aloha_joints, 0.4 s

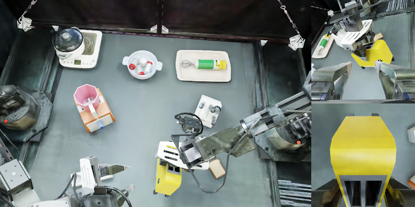R joints 24 7 19 -12 49 129, -152 -70 106, 3 30 -95, 12 95 30, 48. L joints -49 14 -3 59 74 -67, -223 37 253, 42 -74 -52, -89 -24 -39, 39. Camera -305 -25 877, 41 1 -91, 7 -100 2
[-0.860, 0.247, -0.047, 1.038, 1.298, -1.176, 0.66, 0.425, 0.117, 0.331, -0.213, 0.854, 2.258, 0.80]

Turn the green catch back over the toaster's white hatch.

[-0.888, 0.245, -0.022, 1.035, 1.316, -1.201, 1.00, 0.468, 0.264, 0.116, -0.286, 1.250, 2.180, 0.06]
